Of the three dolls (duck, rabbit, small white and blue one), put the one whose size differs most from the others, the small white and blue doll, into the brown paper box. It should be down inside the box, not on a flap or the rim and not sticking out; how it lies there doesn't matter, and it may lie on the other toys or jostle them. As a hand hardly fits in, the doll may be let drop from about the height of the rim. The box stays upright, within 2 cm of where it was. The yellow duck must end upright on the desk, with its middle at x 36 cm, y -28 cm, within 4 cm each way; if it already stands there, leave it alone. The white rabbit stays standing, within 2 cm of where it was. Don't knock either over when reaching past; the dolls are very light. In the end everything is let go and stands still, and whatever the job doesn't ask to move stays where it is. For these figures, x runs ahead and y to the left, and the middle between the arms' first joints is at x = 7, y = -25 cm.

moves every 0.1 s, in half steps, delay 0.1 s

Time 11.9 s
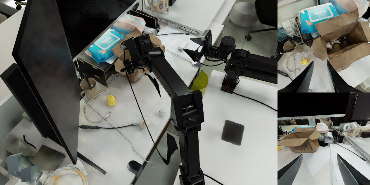C554 R559710480413509549550504587087 L487700431462576553581501558043

L439520385495490496523
L442538391494492496515
L452580424495494498514
L461606455497498499507
L475616490
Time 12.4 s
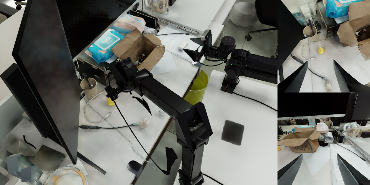C554 R559710480413509549550504587087 L474712407460579547577501564071

L480608510
L489582517
L491562513
L495534507
L499520503
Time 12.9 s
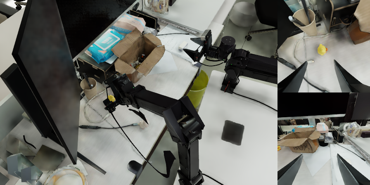C554 R559710480413509549550504587087 L471729409460578548577501564072

L500510500
L500510500
L502512499
L502512499
L503510501
L502506499
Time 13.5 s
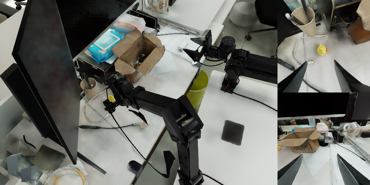C554 R559710480413509549550504587087 L471729409460578548577501564072

hold
hold
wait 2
L493518513
L486536525
L475554540
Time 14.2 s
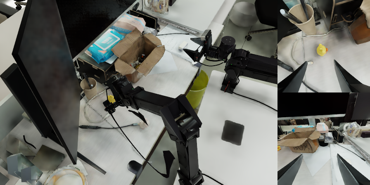C554 R559710480413509549550504587087 L471732410460579547577501564072

L468556548503498501500
L471546540505498502493
L477534530504498503493
L485512519504498503460
L492498511503498501460
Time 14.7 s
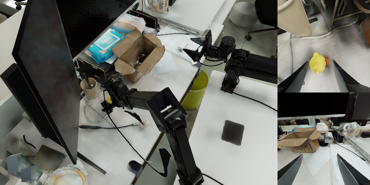C554 R559710480413509549550504587087 L465745418460579547577501563052

L496492505503498501460
L497494504501500502464
L498496501500500500465
L499496503500500500465
L498496501
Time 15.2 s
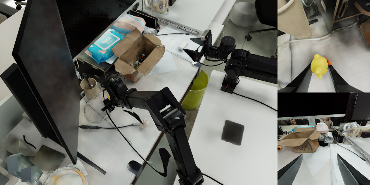C554 R559710480413509549550504587087 L465744418460578548577500564036

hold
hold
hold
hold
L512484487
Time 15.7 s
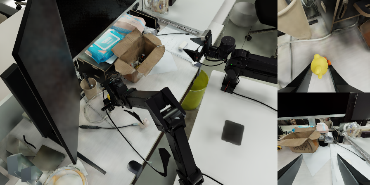C554 R559710480413509549550504587087 L465744418460578548577500564036

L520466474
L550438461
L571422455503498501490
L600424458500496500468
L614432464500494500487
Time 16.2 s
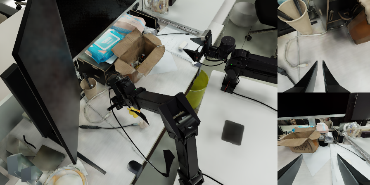C554 R559710480413509549550504587087 L478730410460578549577500564000

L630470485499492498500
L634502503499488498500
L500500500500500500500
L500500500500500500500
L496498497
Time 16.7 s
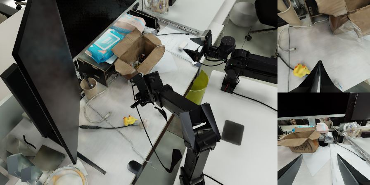C554 R559710480413509549550504587087 L495726410459578548576500565000

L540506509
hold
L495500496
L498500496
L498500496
